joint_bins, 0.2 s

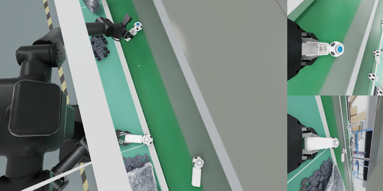R joints 19 -14 47 -81 -14 -21 -50, 292 -90 22, 92 -13 -37, -14 -99 0, 49. L joints 0 53 -13 -46 78 19 9, 323 718 -6, 43 40 -81, 69 -73 1, 48. Camera 387 -102 1158, 1 26 -97, 100 -5 0

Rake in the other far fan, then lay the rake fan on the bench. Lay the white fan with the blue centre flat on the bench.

128 127 128 128 129 128 128 64 128 128 128 128 128 128 128 64
